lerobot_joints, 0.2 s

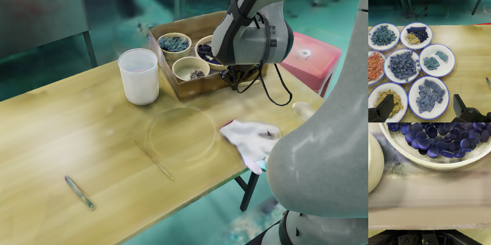R joints -32 26 6 -137 0 171 -16, 489 -538 15, 17 -4 -98, -20 -98 0, 0. L joints 4 -65 6 -162 1 125 8, 348 361 404, 48 -2 -87, -1 -100 1, 88. Camera -43 -1 702, 54 -35 -76, -54 -84 1
{"right_j1.pos": -32.1, "right_j2.pos": 25.6, "right_j3.pos": 5.7, "right_j4.pos": -136.9, "right_j5.pos": 0.3, "right_j6.pos": 171.4, "right_j7.pos": -16.0, "right_grip.pos": 0, "left_j1.pos": 3.8, "left_j2.pos": -64.9, "left_j3.pos": 6.1, "left_j4.pos": -162.2, "left_j5.pos": 1.5, "left_j6.pos": 125.2, "left_j7.pos": 7.8, "left_grip.pos": 100}

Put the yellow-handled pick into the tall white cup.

{"right_j1.pos": -36.1, "right_j2.pos": 26.3, "right_j3.pos": 8.0, "right_j4.pos": -135.7, "right_j5.pos": 0.7, "right_j6.pos": 171.0, "right_j7.pos": -20.1, "right_grip.pos": 0, "left_j1.pos": 3.8, "left_j2.pos": -64.9, "left_j3.pos": 6.1, "left_j4.pos": -162.2, "left_j5.pos": 1.5, "left_j6.pos": 125.2, "left_j7.pos": 7.8, "left_grip.pos": 100}
